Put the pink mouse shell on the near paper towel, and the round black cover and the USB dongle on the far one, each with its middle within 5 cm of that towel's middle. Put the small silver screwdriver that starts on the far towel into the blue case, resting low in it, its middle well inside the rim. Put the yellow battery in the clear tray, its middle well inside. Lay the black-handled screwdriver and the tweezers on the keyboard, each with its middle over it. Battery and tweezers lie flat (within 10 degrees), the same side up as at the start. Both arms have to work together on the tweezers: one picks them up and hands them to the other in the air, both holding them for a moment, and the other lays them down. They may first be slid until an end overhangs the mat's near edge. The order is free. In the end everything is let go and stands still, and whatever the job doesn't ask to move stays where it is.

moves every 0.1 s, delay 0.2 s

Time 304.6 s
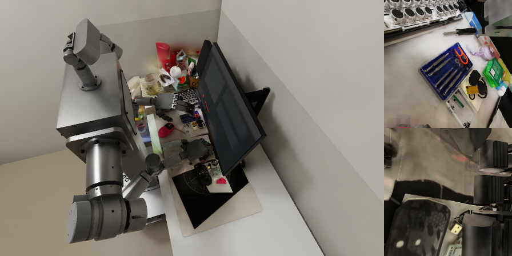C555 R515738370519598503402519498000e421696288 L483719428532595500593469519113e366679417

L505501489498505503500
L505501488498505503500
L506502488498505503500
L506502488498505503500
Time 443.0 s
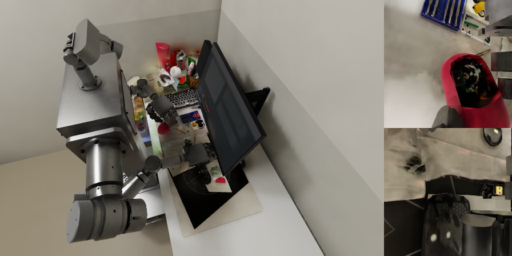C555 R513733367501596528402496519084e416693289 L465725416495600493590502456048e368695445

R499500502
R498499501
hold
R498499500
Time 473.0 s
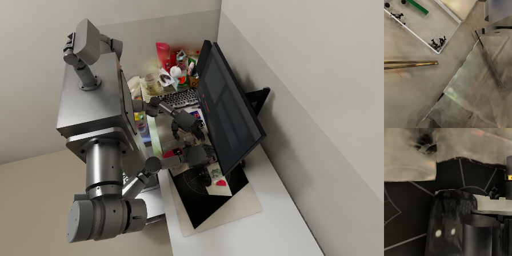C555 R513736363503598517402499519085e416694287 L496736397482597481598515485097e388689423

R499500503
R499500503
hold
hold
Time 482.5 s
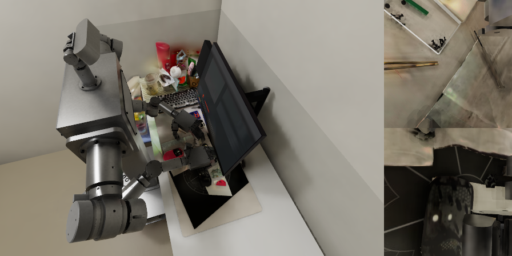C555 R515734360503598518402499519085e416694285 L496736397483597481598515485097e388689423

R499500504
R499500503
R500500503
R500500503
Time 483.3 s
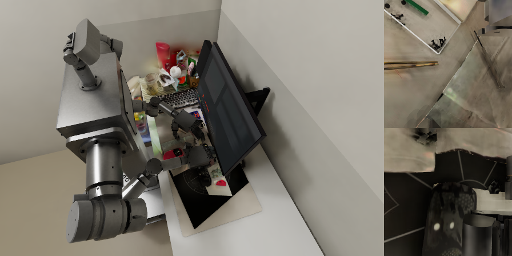C555 R514736362503598517402499519085e417695286 L496736397483597481598515485097e388689423

R500500502
R499500502
R499500502
R499501502
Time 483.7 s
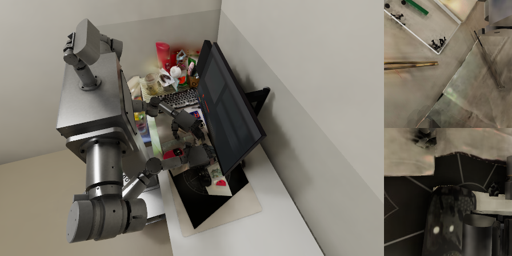C555 R514736362503598517402499519085e417694286 L496736397483597481598515485097e388689423

R500501502
R500500502
R499500503
R499500502
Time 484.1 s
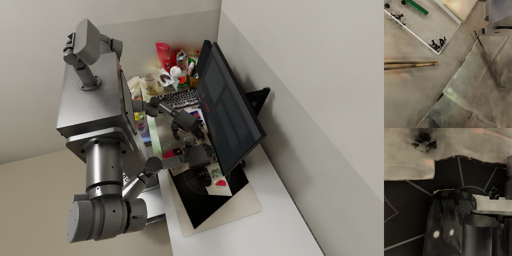C555 R514736363503598517402499519085e417694287 L496736397483597481598515485097e388689423

R500500502
R500500502
hold
hold
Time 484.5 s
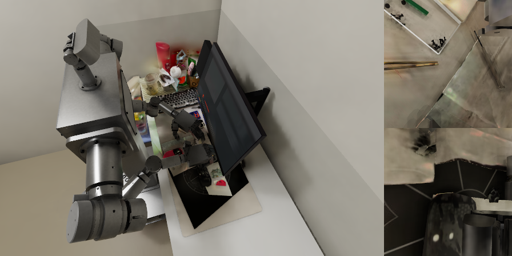C555 R513736364503598517402499519085e417694287 L496736397483597481598515485097e388689423

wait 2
R500499500
R500497501
R499496501
R499496501
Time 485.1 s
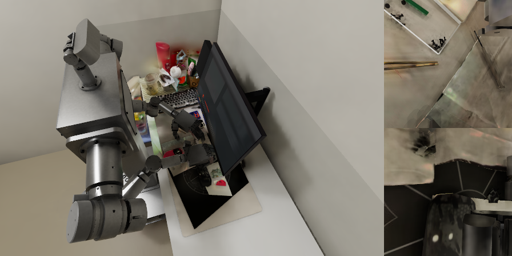C555 R513736365503599517402500519085e418694288 L496736397483597481598515485097e388689423

R499497501
R500497502
R500498501
hold
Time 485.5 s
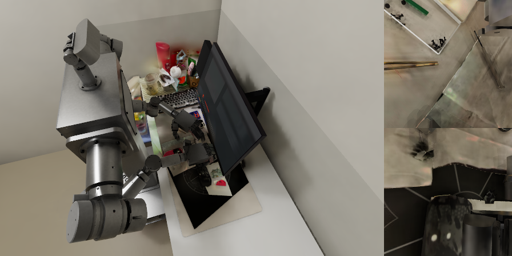C555 R513734365503598517402499519085e417694288 L496736397483597481598515485097e388689423

hold
hold
R502500496
R503501493
R503500493
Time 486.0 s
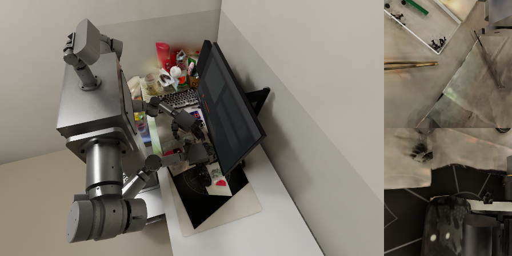C555 R513733365503598518402499519085e417694289 L496736397483597481598515485097e388689423

R503500494
R501503498
R500506499
R499507499
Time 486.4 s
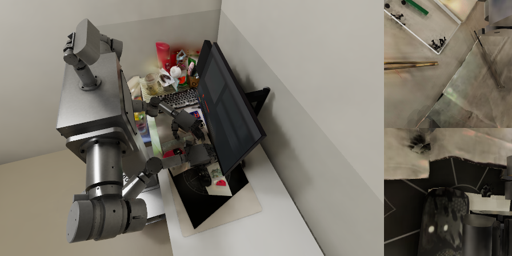C555 R515733363503598518402499519085e417694287 L496736397483597481598515485097e388689423

R499504502
R499501504
R499500504
R499500503
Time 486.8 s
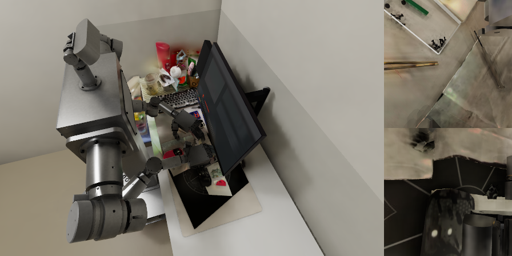C555 R514736363503598518402499518085e417694287 L496736397483597481598515485097e388689423

R500500503
R500500503
R499500503
R499500503
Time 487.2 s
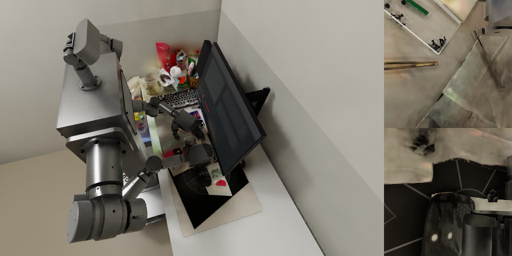C555 R514736364503598517402499519085e418694288 L496736397483597481598515485097e388689423

R499500502
hold
hold
R500499501
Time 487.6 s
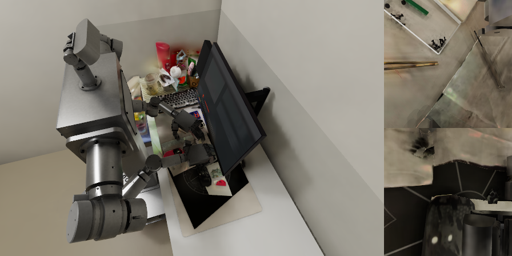C555 R514736365503599517402499519085e418694288 L496736397483597481598515485097e388689423

R500497501
R500496501
R500496501
R499497502
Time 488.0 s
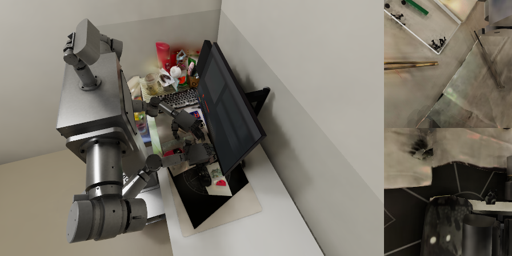C555 R514735365503599517402500519085e418694289 L496736397483597481598515485097e388689423

R499497502
R500498501
hold
hold
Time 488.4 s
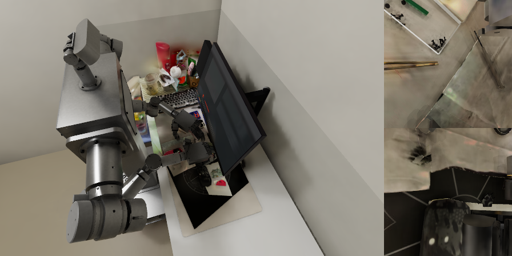C555 R513734366503598517402499519085e417694289 L496736397483597481598515485097e388689423

hold
R501500495
R503500491
R502500494
R502501495
R502501493
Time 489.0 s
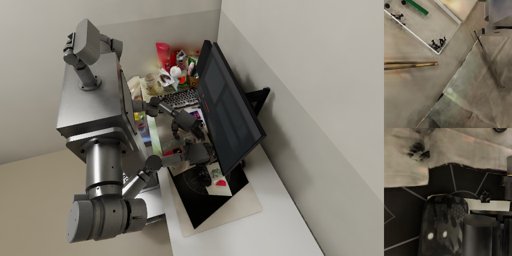C555 R514733365503598518402499519085e417694289 L496736397483597481598515485097e388689423

R502500493
R501503496
R500506499
R500506500
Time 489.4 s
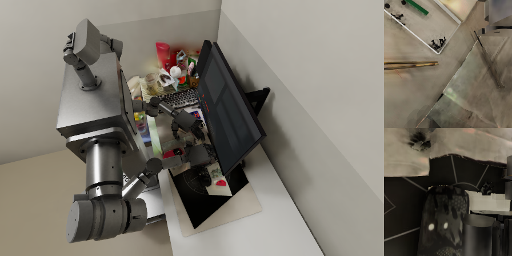C555 R515734362503598518402499519085e417694287 L496736397483597481598515485097e388689423

R500504500
R500501502
R499501503
R499501504
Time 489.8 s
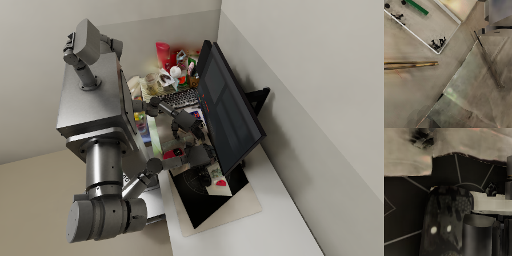C555 R514735363503598518402499519085e417694287 L496736397483597481598515485097e388689423

R499500504
R499500503
R499500502
R500500502
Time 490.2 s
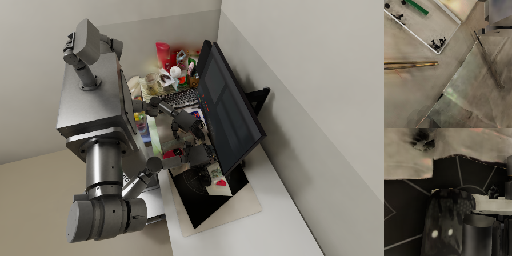C555 R514736364503598517402499519085e418695287 L496736397483597481598515485097e388689423

R500500503
R499500503
R499500502
R499500502
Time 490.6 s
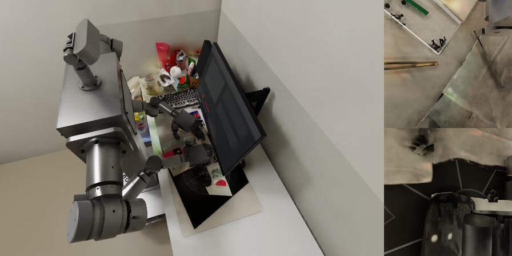C555 R514736365503598517402499519085e418694288 L496736397483597481598515485097e388689423

R499500502
R500500502
R500500502
R499500503
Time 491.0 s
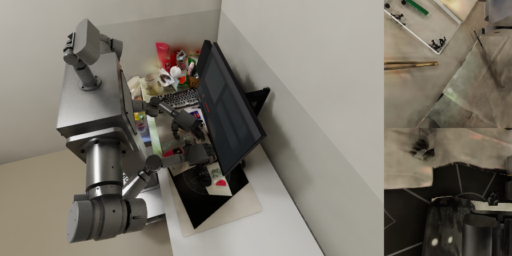C555 R513736365503598517402499519085e418694288 L496736397483597481598515485097e388689423

R499500502
R500500502
hold
hold
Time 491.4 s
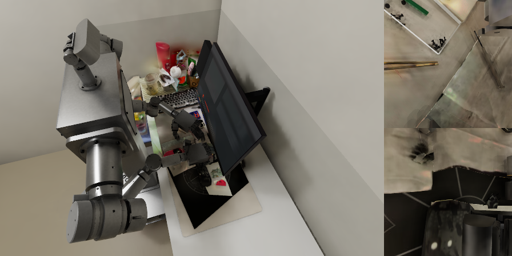C555 R513736366503598517402499519085e418694289 L496736397483597481598515485097e388689423

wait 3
R500500498
R501500495
R502499495
R501499495
R501500496
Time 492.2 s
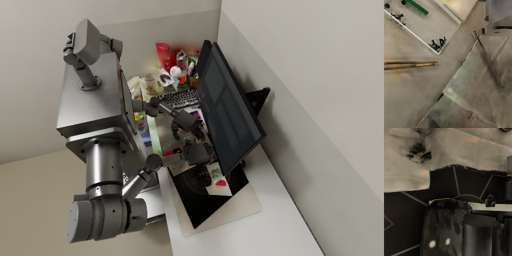C555 R514736366503598518402499519085e418694289 L496736397483597481598515485097e388689423

R501497495
R500494494
R500493495
R500493495
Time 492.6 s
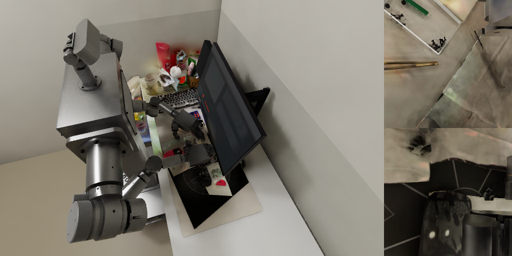C555 R514735364503598518402499519085e417694288 L496736397483597481598515485097e388689423

R500496497
hold
hold
hold
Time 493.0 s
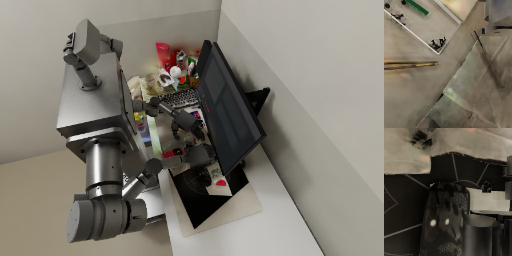C555 R515733362503598518402499520085e416694287 L496736397483597481598515485097e388689423

R496500497501499502519
R492500495501498503519
R493500497501499502509
R494500497501499502521
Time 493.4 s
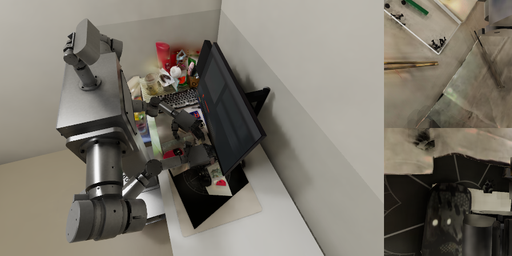C555 R513732361501598518402498518098e415693286 L496736397483597481598515485097e388689423

R493500496501499502520
R492500497501499502509
R496500498
R501502500
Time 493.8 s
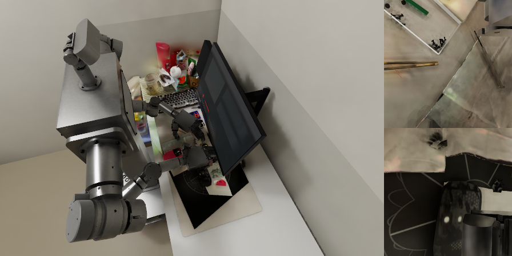C555 R511733359498598519402494517121e413693284 L496736397483597481598515485097e388689423

R503504501
R503504502
R503504501
R502503501
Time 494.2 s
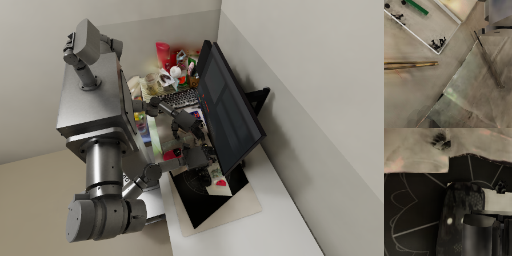C555 R510734360497598520401494516121e413693283 L496736397483597481598515485097e388689423

R501502501
R500503500
R500502500
R500501501
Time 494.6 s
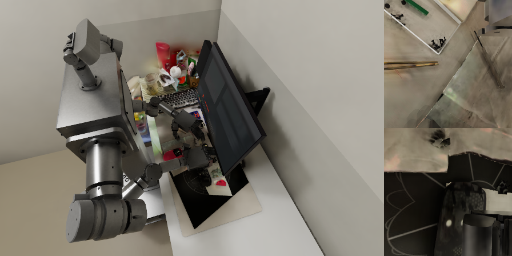C555 R511735360497598519401494516121e414693284 L496736397483597481598515485097e388689423

R499501503
R499500503
R500500502
R500500502
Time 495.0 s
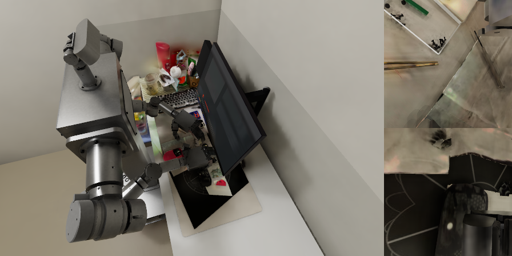C555 R511736360497598519401494516121e414693284 L496736397483597481598515485097e388689423

R500500502
R499500502
R499500502
R499500502
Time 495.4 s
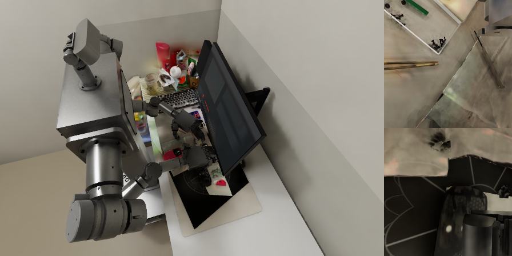C555 R511736361497598519401494516121e414693285 L496736397483597481598515485097e388689423

R500500502
R500500502
R499500502
R499500503
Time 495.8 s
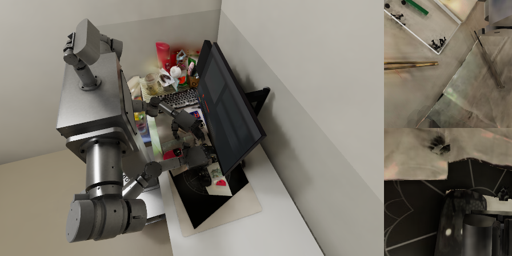C555 R510736362497598519401494516121e414693285 L496736397483597481598515485097e388689423

R499500503
hold
hold
hold
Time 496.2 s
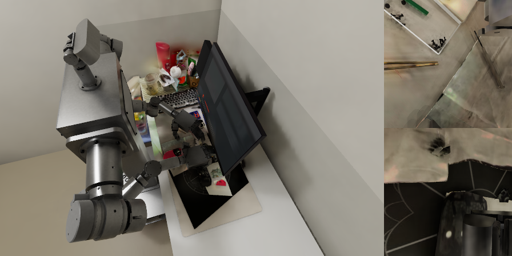C555 R510736363497598519402494516121e414693286 L496736397483597481598515485097e388689423

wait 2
R500500502
R499500503
R499500502
R499500502
R499500502
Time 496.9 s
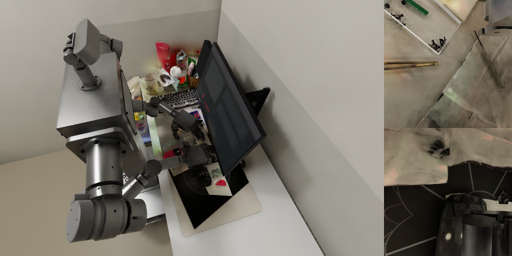C555 R510736363497598519402494516121e414693286 L496736397483597481598515485097e388689423

R499500503
R500500503
hold
hold
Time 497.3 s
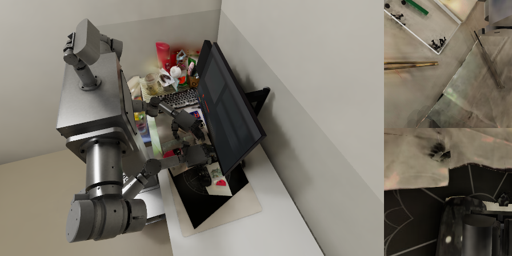C555 R510736364497598518402494517122e414693287 L496736397483597481598515485097e388689423

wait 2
R499498500
R499496500
R500495501
R500496500
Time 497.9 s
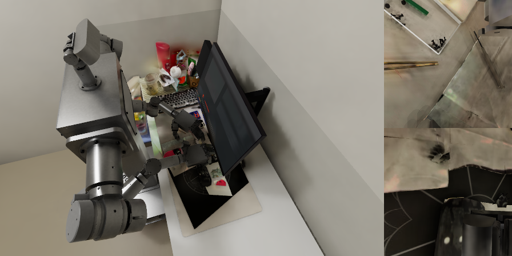C555 R510736364498598518402495516122e414693287 L496736397483597481598515485097e388689423

R500497500
hold
hold
hold
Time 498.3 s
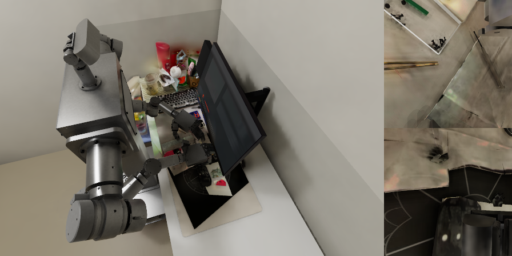C555 R510734364498598519402494516122e414693288 L496736397483597481598515485097e388689423

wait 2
R500500500496498499500
R500501500493497498500
R499501501492497498500
R499500500492497497500
R500500501492497498500
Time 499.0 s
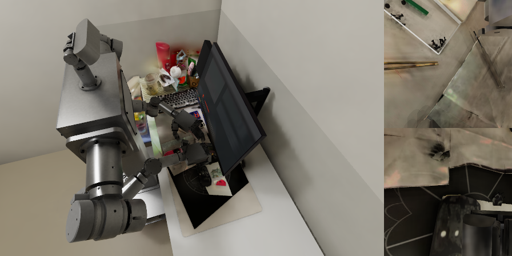C555 R510734364499599511401497514122e414693288 L496736397483597481598515485097e388689423

R500500500491496498500
R499500501492496498500
R500500501492497498500
R500500500495498499500
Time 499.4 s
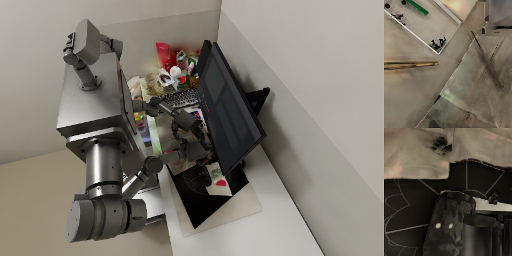C555 R510734364502600499400502509123e415693289 L496736397483597481598515485097e388689423

hold
hold
hold
hold
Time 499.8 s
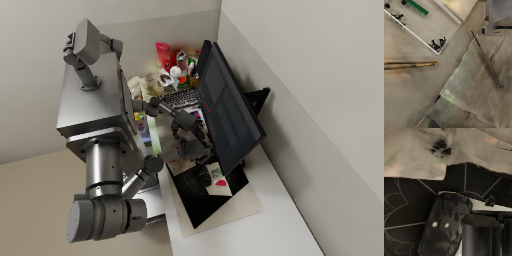C555 R509734365503600493400504505123e416693290 L496736397483597481598515485097e388689423

R500498500502501500500
R500495500505501500500
R501497498506501500493
R501499497507502500493
R501500496506502500500
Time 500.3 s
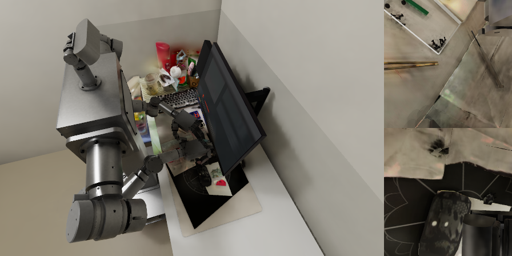C555 R509733365503600498400503507119e415693289 L496736397483597481598515485097e388689423

R501500496505502500500
R501500497505502500493
R501501497504501500492
R501501497504501500500
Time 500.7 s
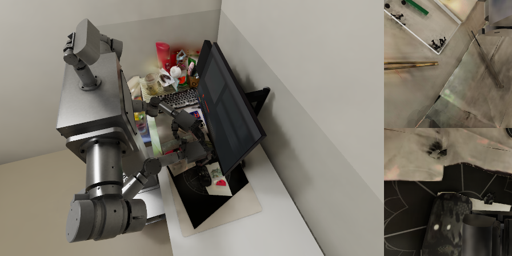C555 R510732365503600507401502510114e414693287 L496736397483597481598515485097e388689423

R501500497504502500500
R501500497504502500500
R501500498503501500500
R501500498503501500493e496498500
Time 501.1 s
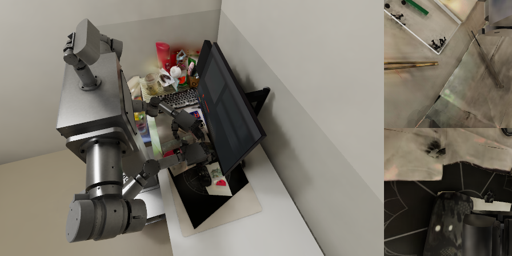C555 R510732364503599515401501512105e414693285 L496736397483597481598515485097e388689423

R501500498504501500493e496498499
R501501497504501500500
R501500497504501500500
R501500497504502500500
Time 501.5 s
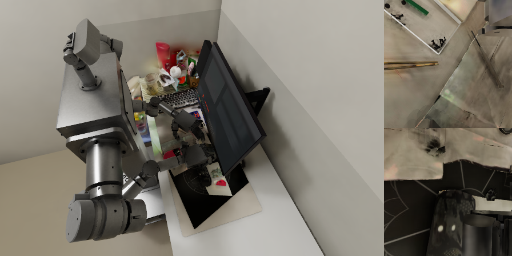C555 R510732363503598521401500514097e413693284 L496736397483597481598515485097e388689423

R501500498503501500500
hold
hold
hold
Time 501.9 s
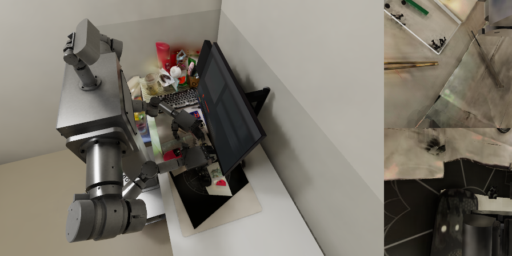C555 R511732362503597526401499516097e413694282 L496736397483597481598515485097e388689423

hold
L499495500
L499489499
R499501506500498500513 L499493504499498500500
R497502512500495501513 L500497509499496500500
R497501514500494501507 L499499511500496500500
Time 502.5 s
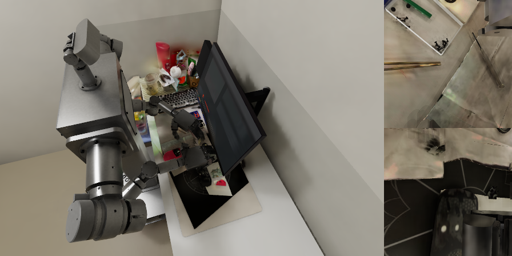C555 R511732362503597526401499516097e414694282 L495735397482597482598516485098e388689423

R498501511500495501500 L499500508500497500500
R502502508499495502500 L499500509500496500500
R505502508499495503500 L499499512500495500500
R505501508500495504500 L499499512499496500500
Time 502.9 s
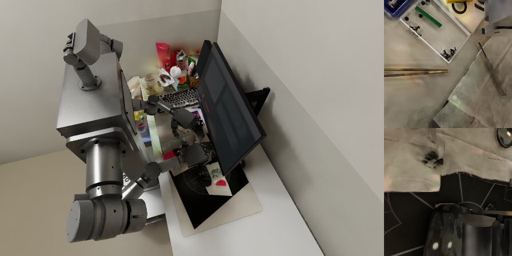C555 R510733366500597525400498508109e415694283 L495734401483596480598516490098e386689422

R502503504500497502500 L500502506
R500505502 L500505501
R500504500 L500506499
L500506500
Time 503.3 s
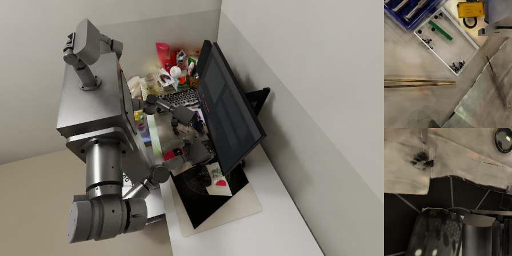C555 R512734369496597523400495502109e420696283 L495735405484596479599515495098e385688422

R496499497499494502500 L500503500
R492497495497488504500
R489496496498486506500
R489497495497485505500
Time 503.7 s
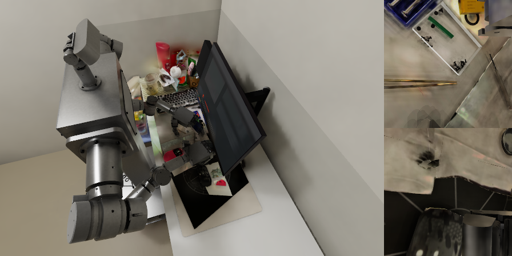C555 R511735369494597522400494498110e422697280 L495736405484596478599515495097e385688422

R489497495497486504500
R489497495497487504500
R489497495496488504500
R491496496496489503500
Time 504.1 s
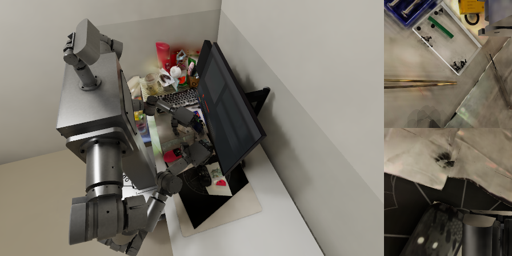C555 R506733366482597514404486476111e446702262 L495736405485596478599515495097e385688422

R488498497497491503500
R489498498497493502500e512497496
R493499500498496501500e501500500
R493499501499497502500
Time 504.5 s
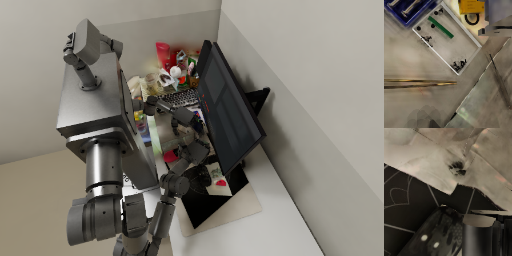C555 R502732365477597506409480462111e461700255 L495736405485596478599515495097e385688422

R492499500498496502500
R493498500498497501500
R496499500
hold
